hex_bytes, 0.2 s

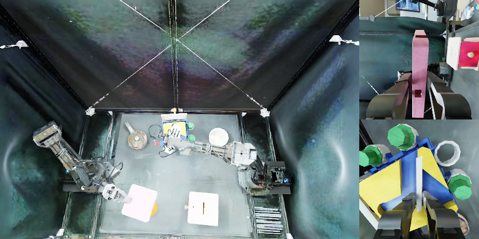R -37 1067 376, 2 90 43, -40 40 -82, 8. L -225 965 43, 96 -2 -27, 1 100 -3, 18. Camera 1241, -1 91 41, 100 1 0

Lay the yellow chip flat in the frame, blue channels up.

7FF802846800800800FFF7F88067FE8027FD7FAF09
